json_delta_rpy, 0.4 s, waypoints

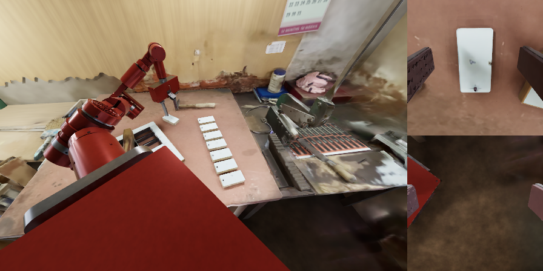R 369 -404 144, 22 4 -97, 61 -79 10, 94. L 402 620 94, 2 -8 -100, -98 -22 0, 73. Base. Head 46 47. Camera 95 42 559, 48 48 -74, 71 -70 1

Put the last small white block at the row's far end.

{"right": {"position": {"x": -0.2, "y": 0.0, "z": 0.0}}, "left": {"position": {"x": -5.3, "y": 25.9, "z": -56.8}, "rotation": {"roll": 5.2, "pitch": 1.1, "yaw": 0.0}, "grip": 0.79}}
